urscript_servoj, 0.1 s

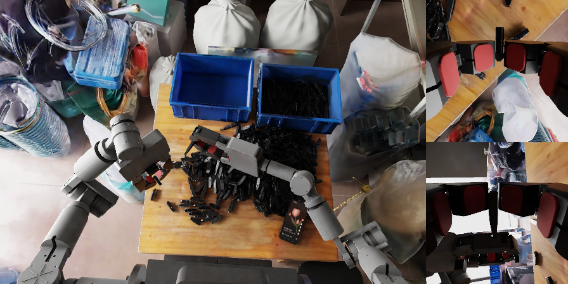R joints -64 81 57 -87 -102 -41 -144, 566 135 146, 38 91 -18, -8 -16 -98, 2. L joints -143 -88 135 -99 -52 127 70, 414 259 71, -3 -5 -100, -65 76 -2, 2. Camera 41 17 1291, 41 3 -91, 6 -100 0
servoj([-1.1185, 1.4176, 0.9917, -1.5201, -1.7889, -0.7215, -2.5191]) # right
rq_move(251) # right
servoj([-2.4963, -1.5325, 2.3557, -1.7206, -0.8995, 2.2173, 1.2137]) # left
rq_move(250) # left

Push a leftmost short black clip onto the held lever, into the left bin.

servoj([-1.1274, 1.4345, 0.9815, -1.5233, -1.8242, -0.7044, -2.5111]) # right
rq_move(255) # right
servoj([-2.4993, -1.5267, 2.3076, -1.7497, -0.9369, 2.2578, 0.8182]) # left
rq_move(254) # left
